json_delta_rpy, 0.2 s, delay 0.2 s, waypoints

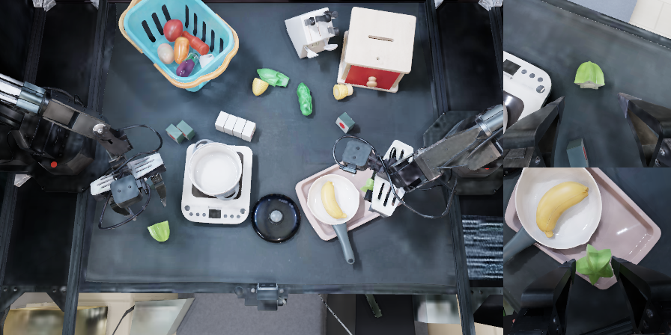R -101 -221 82, 5 19 -98, 92 -40 -3, 41. L -149 259 74, -58 -28 -76, -44 90 1, 61. Camera -314 27 1000, 27 1 -96, 1 -100 -1

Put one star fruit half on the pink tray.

{"right": {"position": {"x": -5.5, "y": -25.4, "z": -19.2}, "rotation": {"roll": -1.4, "pitch": -0.8, "yaw": -0.9}, "grip": 0.00}, "left": {"position": {"x": -0.3, "y": 0.2, "z": -0.1}, "rotation": {"roll": 0.2, "pitch": -0.3, "yaw": 0.1}, "grip": 1.00}}
